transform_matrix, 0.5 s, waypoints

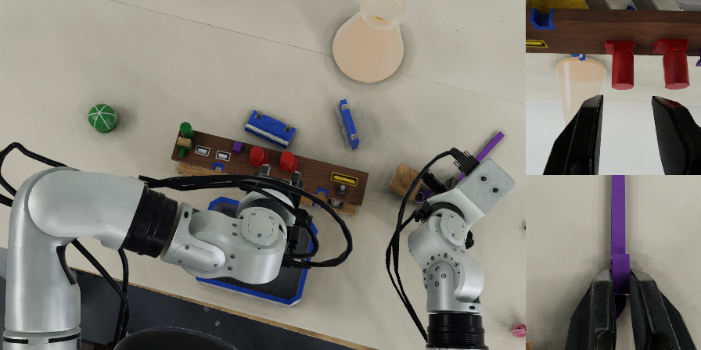R 378 -258 12, 67 -25 -70, -51 -84 -18, 9. L 310 -20 134, 69 1 -72, 1 100 2, 28. Camera 102 -44 918, 25 6 -97, 22 -98 0
right matrix: 0.541 -0.510 0.669 0.378 -0.479 -0.840 -0.253 -0.258 0.691 -0.184 -0.699 0.012; gripper: 0.009
left matrix: -0.720 0.012 0.694 0.310 0.022 1.000 0.006 -0.020 -0.694 0.020 -0.720 0.134; gripper: 0.028

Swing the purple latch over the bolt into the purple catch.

right matrix: 0.542 -0.500 0.676 0.371 -0.414 -0.858 -0.303 -0.264 0.731 -0.116 -0.672 0.033; gripper: 0.000
left matrix: -0.828 -0.196 0.525 0.312 -0.234 0.972 -0.007 -0.014 -0.509 -0.129 -0.851 0.138
